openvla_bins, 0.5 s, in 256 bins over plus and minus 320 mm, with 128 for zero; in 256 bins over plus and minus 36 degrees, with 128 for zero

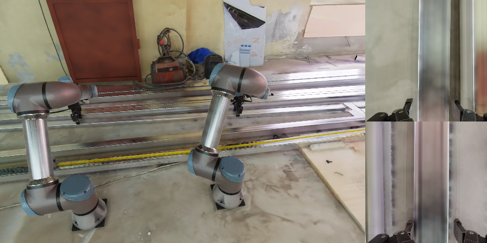R 390 -62 1649, 0 78 63, 11 62 -77, 61. L -708 -8 1558, 0 79 62, -10 -61 78, 60. Camera 1003, 0 -78 -62

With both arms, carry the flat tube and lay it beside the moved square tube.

128 127 130 128 128 128 175 128 131 131 128 128 128 175
